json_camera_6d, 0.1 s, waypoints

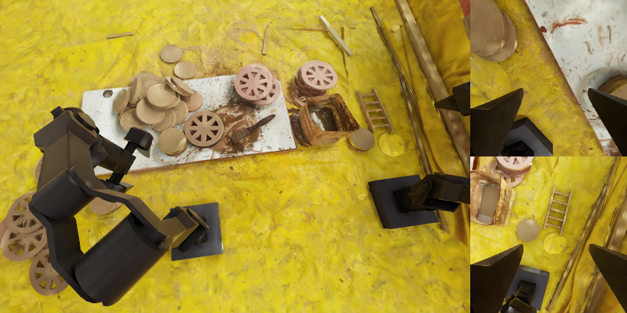R 512 -136 457, -11 3 99, 93 -36 11, 86. L -273 39 559, 3 31 95, 37 -89 28, 86. Camera 609, -1 -30 -95
{"right": {"position": [0.512, -0.136, 0.457], "rotation": [-0.364, -0.931, -0.007, 0.925, -0.362, 0.110], "gripper": 0.086}, "left": {"position": [-0.273, 0.039, 0.559], "rotation": [-0.929, -0.344, 0.139, 0.370, -0.887, 0.278], "gripper": 0.086}}

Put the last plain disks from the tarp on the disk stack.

{"right": {"position": [0.513, -0.135, 0.458], "rotation": [-0.358, -0.934, -0.005, 0.928, -0.356, 0.107], "gripper": 0.086}, "left": {"position": [-0.349, 0.105, 0.561], "rotation": [-0.987, 0.162, -0.001, -0.155, -0.939, 0.307], "gripper": 0.086}}
